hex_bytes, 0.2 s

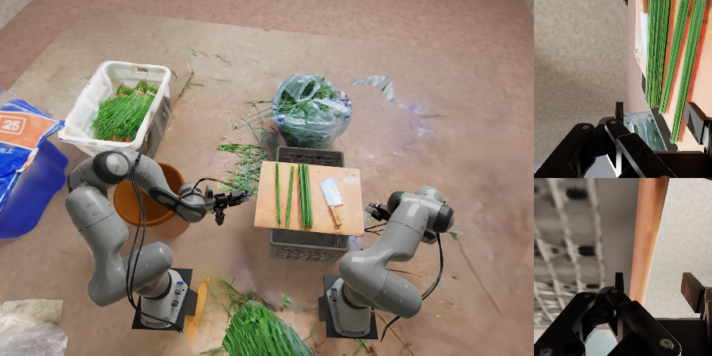R 560 1331 558, -87 0 50, 0 -100 0, 59. L -70 1204 556, 95 16 28, -18 98 5, 60. Camera 1638, 1 88 48, 100 -2 0

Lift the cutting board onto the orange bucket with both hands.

8037FC7FB80080080050E78F94B88B85B7887AD4F4
